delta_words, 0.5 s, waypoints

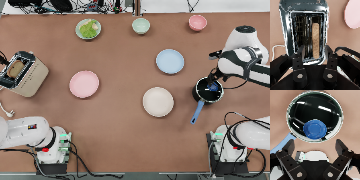R 457 850 364, 8 97 -24, 95 0 32, 88. L -733 776 461, 30 95 -12, 88 -32 -34, 50. Camera 1033, -1 93 36, 100 1 0

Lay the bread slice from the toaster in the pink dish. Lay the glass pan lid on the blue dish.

R down 60 away 1 tipaway 0 L right 17 down 52 near 7 tipaway 0 close 9
